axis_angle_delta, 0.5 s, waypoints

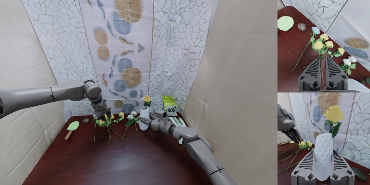R 451 -8 119, 74 63 -25, 65 -76 0, 74. L 443 267 95, 33 -1 -95, 65 -73 23, 21. Base. Camera -118 26 647, 87 1 -50, 0 -100 -1

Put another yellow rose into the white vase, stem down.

right position: 0.0 0.0 0.0; gripper: 6.9
left position: 0.4 2.0 -0.7; rotation: -0.14 0.77 0.63 6.7; gripper: 2.2
base: 0.0 0.0 0.0
